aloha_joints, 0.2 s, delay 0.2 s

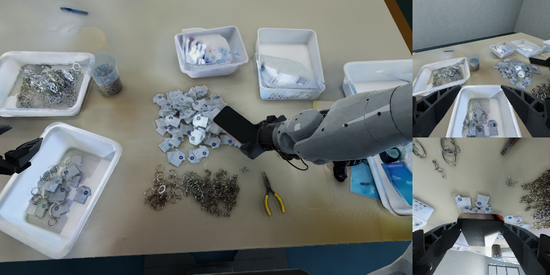R joints -143 66 100 -116 -64 9 4, 431 -125 98, 42 36 -83, -72 69 -6, 72. L joints 130 -41 -152 -120 -38 51 -49, 364 406 283, 76 -31 -57, -39 -92 -3, 79. Camera 95 17 799, 43 -2 -90, -5 -100 0
[2.261, -0.716, -2.650, -2.099, -0.670, 0.882, -0.860, 1.00, -2.501, 1.149, 1.746, -2.033, -1.110, 0.151, 0.070, 0.91]

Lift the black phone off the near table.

[2.261, -0.716, -2.650, -2.099, -0.670, 0.882, -0.860, 1.00, -2.586, 1.381, 1.958, -1.844, -1.110, 0.024, -0.132, 0.72]
